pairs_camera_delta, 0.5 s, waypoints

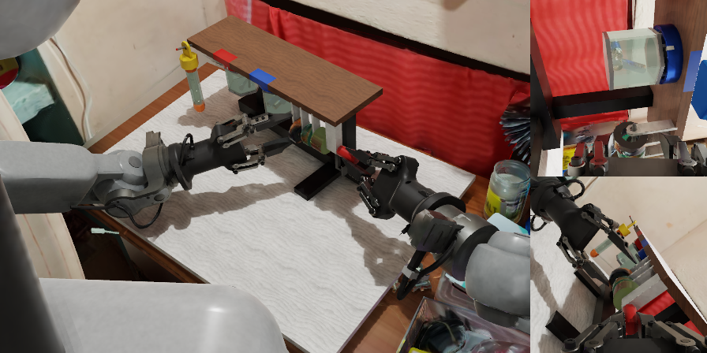R 122 -31 834, -48 -45 75, 36 -88 -30, 15. L 37 -75 895, 95 -30 -8, -26 -59 -77, 53. Camera 736, -12 -70 -70

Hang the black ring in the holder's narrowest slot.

R: position x=+0 y=+0 z=+0 grip=-15 | L: position x=-5 y=+13 z=-10 rotation rx=+0.0 ry=+0.7 rz=+1.0 grip=+1
